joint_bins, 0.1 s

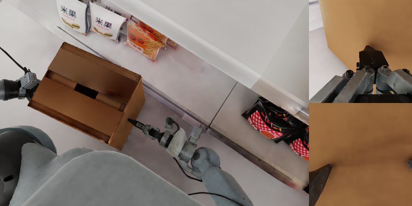R joints -46 70 -47 61 87 -22 -50, 208 186 51, -8 100 -1, 10 -1 -99, 101. L joints 118 -43 -51 -73 -40 -23 60, 169 452 54, 58 -58 -56, -61 -78 18, 0. Camera 112 21 1080, 18 12 -98, 54 -84 0

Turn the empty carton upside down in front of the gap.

127 122 129 143 129 127 136 255 139 128 120 120 125 130 128 0
